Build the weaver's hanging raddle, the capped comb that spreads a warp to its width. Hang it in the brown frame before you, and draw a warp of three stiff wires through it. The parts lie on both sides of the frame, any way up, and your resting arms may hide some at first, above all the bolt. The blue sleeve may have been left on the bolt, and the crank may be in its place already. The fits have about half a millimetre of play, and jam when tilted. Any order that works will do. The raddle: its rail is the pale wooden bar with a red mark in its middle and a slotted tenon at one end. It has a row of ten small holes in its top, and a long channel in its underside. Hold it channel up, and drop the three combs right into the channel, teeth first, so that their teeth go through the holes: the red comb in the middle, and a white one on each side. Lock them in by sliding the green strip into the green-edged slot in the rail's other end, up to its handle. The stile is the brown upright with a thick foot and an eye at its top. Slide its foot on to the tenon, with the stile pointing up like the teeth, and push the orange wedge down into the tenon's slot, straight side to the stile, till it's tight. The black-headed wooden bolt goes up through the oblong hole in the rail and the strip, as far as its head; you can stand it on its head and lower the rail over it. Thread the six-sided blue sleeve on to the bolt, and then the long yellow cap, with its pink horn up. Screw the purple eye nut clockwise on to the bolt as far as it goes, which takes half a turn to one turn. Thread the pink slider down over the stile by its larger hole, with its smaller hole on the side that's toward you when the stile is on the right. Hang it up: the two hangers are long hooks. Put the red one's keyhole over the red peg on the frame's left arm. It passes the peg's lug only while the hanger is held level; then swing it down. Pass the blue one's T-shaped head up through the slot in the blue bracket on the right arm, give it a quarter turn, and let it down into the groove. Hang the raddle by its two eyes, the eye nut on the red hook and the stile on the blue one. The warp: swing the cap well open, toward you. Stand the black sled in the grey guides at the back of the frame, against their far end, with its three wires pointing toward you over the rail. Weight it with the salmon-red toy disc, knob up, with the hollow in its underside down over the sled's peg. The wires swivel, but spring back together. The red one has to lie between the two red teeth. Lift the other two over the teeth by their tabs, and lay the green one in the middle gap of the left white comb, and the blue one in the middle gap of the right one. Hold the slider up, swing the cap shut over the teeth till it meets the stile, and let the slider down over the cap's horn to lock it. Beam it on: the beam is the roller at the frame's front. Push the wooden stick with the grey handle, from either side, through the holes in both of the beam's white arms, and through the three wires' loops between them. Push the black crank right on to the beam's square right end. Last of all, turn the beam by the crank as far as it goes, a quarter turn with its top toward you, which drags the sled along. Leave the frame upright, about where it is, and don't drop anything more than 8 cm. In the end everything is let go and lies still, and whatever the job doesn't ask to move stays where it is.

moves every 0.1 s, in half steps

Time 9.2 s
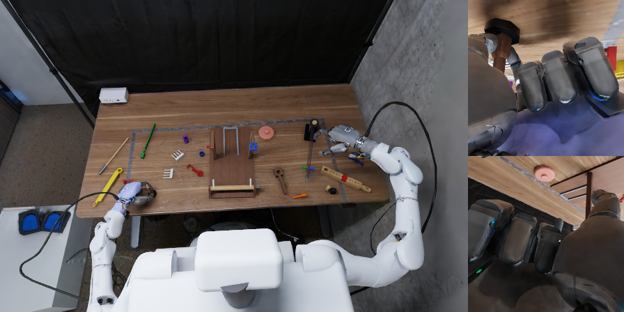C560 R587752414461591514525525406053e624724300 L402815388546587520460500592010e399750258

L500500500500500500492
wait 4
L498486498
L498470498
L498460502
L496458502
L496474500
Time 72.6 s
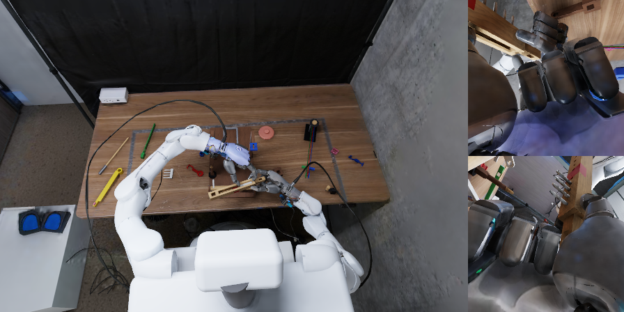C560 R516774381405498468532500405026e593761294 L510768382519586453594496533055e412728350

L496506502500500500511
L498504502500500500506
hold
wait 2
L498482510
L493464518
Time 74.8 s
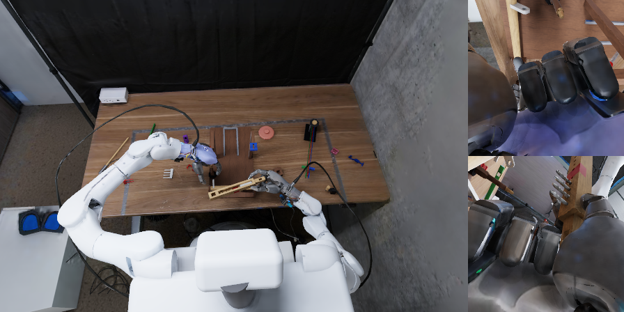C560 R516774381405498468532500405026e593761294 L472771388494597475569522569062e379712325

L456536504513486519500
L464530500509488514500
L470528501509488514505
L457538510515484519505
L468530502511488515500e493510474
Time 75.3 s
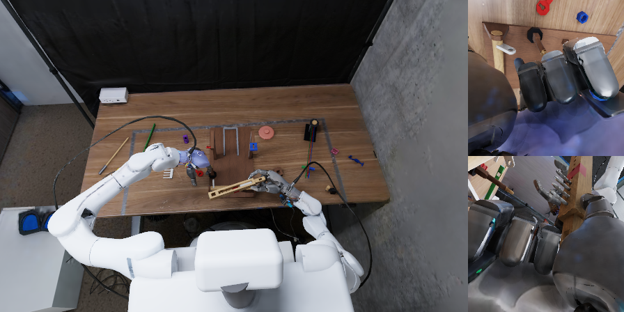C560 R516774381405498468532500405026e593761294 L460780390481597484555524580066e375711318

L474532501509490514500e497516478
L461540514515486519500
L470532507511488513500
L472534505509488512500
L461542514513484519500
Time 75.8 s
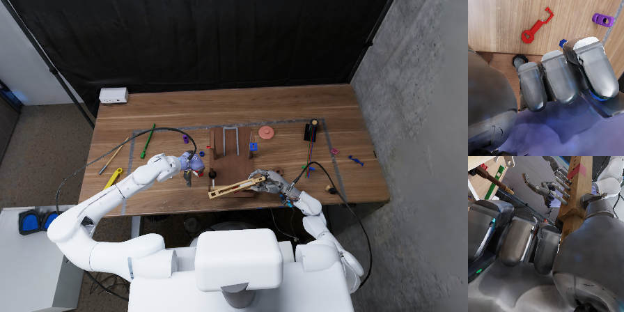C560 R516774381405498468532500405026e593761294 L451789394468595494542520589066e375714314

L470536505509488514500
L476538505507488512500
L463542520513484517500e510542492
L473538511509488512500e510538492
L471536515509486512500
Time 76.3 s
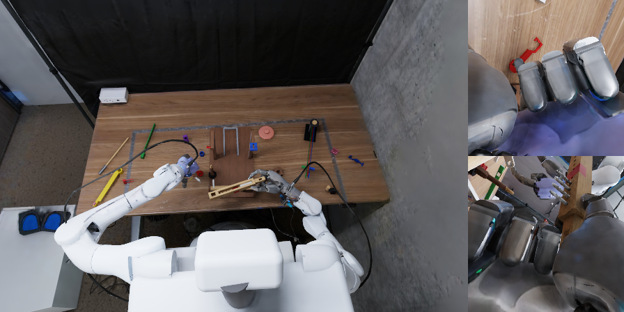C560 R516774381405498468532500405026e593761294 L442798399456590499529515595066e377721312

L458536532513482517500
L469538515507486512500
L469536517507486512500
L465532528511484515500
L467534524509486512500
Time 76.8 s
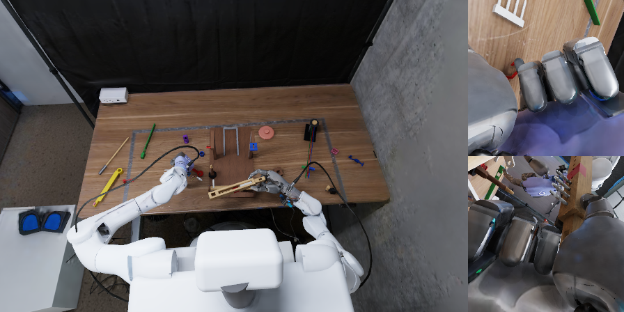C560 R516774381405498468532500405026e593761294 L434804406445583503515507599066e381729313

L482524509502492506500
L484518509502492506500
L483512517504492508500
L483514515504492506500
L485510513504494504500
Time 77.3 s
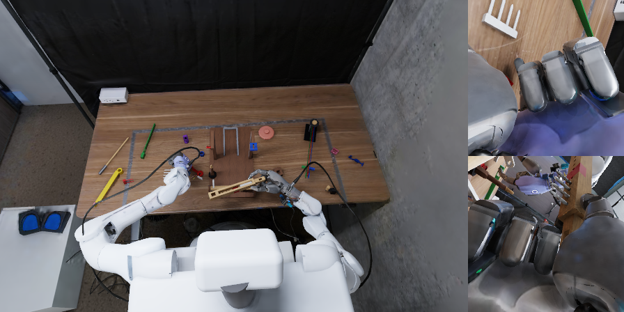C560 R516774381405498468532500405026e593761294 L429808410439579502507504600066e384734315

L487508511504494504500
L490510508502496504500
L492510508502496504500
L490508510502496504500
L492508508502496502500
